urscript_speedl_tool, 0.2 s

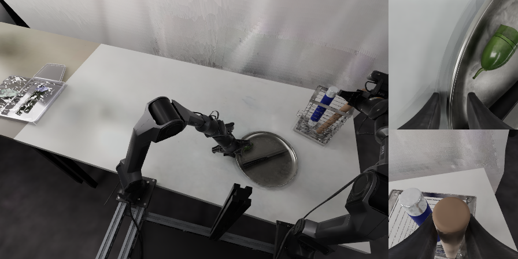R 579 543 496, 34 55 76, 89 5 -44, 26. L 194 814 414, 52 86 -2, 85 -52 -6, 25. Camera 833, 1 83 55, 100 -1 0

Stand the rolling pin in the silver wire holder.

speedl(in_tool([-0.020, -0.001, 0.014, 0.01, 0.00, 0.01]), a=5) # right
rq_move(255) # right
speedl(in_tool([0.002, 0.001, 0.000, 0.00, 0.00, 0.00]), a=5) # left
rq_move(193) # left
